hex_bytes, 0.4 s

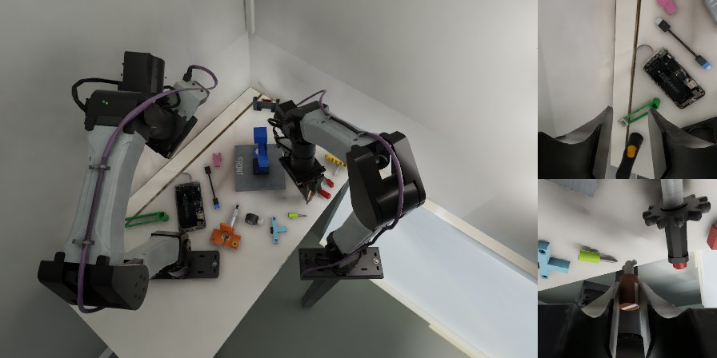R 109 770 367, 5 99 -9, 89 0 46, 19. L -221 593 404, 4 86 51, 79 28 -55, 36. Camera 837, 1 88 47, 100 -1 0

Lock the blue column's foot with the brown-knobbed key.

8068028018007F4800F0C80080080080080080098E
